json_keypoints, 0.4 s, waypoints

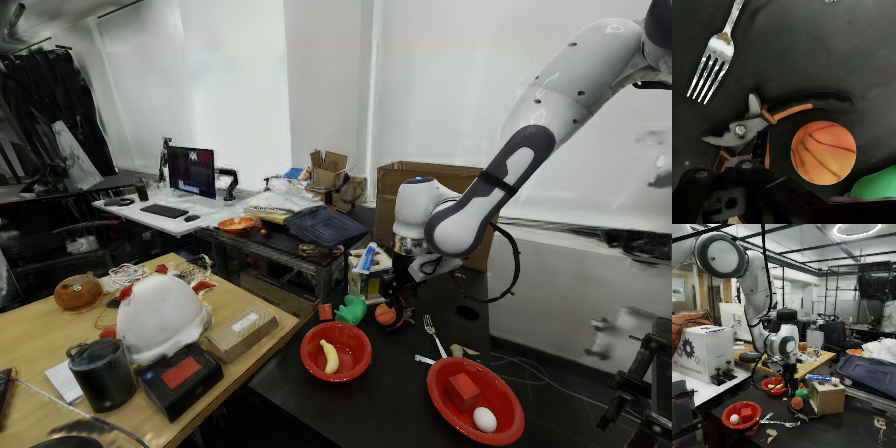R 625 2 111, 2 -2 -100, 25 97 -2, 83. Camera 331 521 563, 69 -63 -36, -67 -74 1
{"arm": {"points": [623.0, 5.5, 231.1, 612.0, -47.5, 112.2, 638.1, 52.5, 110.1]}}

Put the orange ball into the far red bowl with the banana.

{"arm": {"points": [656.4, 4.8, 215.8, 644.8, -45.6, 95.6, 667.1, 56.2, 96.0]}}
